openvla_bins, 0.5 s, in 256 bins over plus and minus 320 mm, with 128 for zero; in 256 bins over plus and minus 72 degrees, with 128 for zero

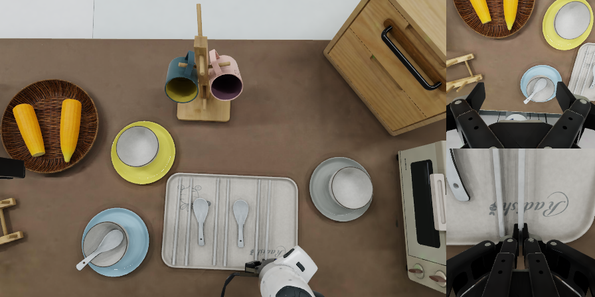R 117 317 840, -2 16 99, 100 6 1, 6. L -390 44 529, -3 15 99, 100 -6 3, 88. Camera 904, 2 -15 -99

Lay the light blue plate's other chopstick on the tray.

128 128 128 128 128 128 0 128 128 128 128 128 128 255
